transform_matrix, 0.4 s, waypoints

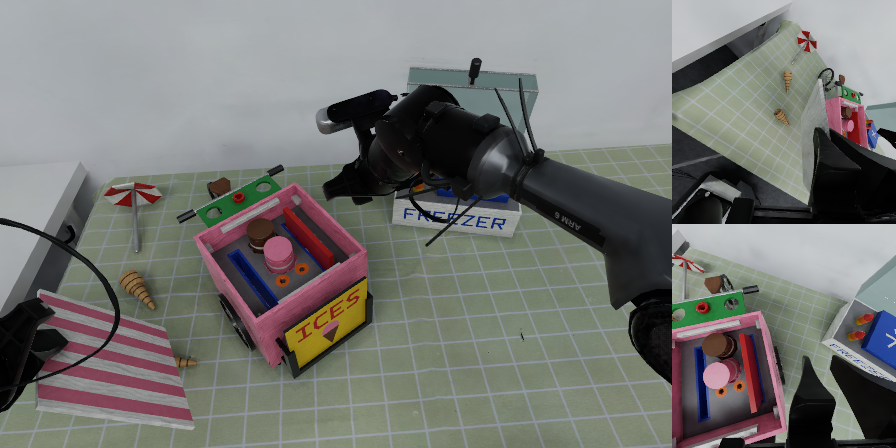R 459 -17 178, 51 20 -83, 39 -92 2, 31. L 206 305 225, 69 -3 -72, 51 -68 53, 5. Camera 17 9 606, 66 3 -75, 0 -100 -5
right matrix: 0.764 0.392 0.513 0.459 0.335 -0.920 0.203 -0.017 0.551 0.017 -0.834 0.178; gripper: 0.031
left matrix: 0.506 0.512 0.694 0.206 0.734 -0.678 -0.035 0.305 0.453 0.527 -0.719 0.225; gripper: 0.005

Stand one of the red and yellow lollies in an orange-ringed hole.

right matrix: 0.801 0.358 0.481 0.543 0.302 -0.934 0.191 -0.119 0.517 -0.008 -0.856 0.122; gripper: 0.030
left matrix: 0.506 0.512 0.694 0.206 0.734 -0.678 -0.035 0.304 0.453 0.528 -0.719 0.226; gripper: 0.000
